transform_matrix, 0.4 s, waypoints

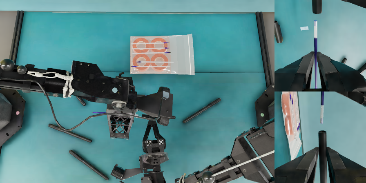R -32 -31 104, 99 10 1, -1 1 100, 9. L -16 50 115, 1 3 -100, -100 5 -1, 2. Camera -167 7 801, 30 0 -95, 1 -100 0
right matrix: -0.100 -0.009 0.995 -0.032 0.995 0.008 0.100 -0.031 -0.009 1.000 0.008 0.104; gripper: 0.009
left matrix: -0.054 -0.999 0.008 -0.016 -0.998 0.054 0.029 0.050 -0.029 -0.006 -1.000 0.115; gripper: 0.002

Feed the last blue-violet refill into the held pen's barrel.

right matrix: -0.101 -0.009 0.995 -0.032 0.995 0.009 0.101 -0.030 -0.009 1.000 0.008 0.104; gripper: 0.000
left matrix: -0.054 -0.999 0.005 -0.017 -0.998 0.054 0.028 0.045 -0.028 -0.004 -1.000 0.114; gripper: 0.000
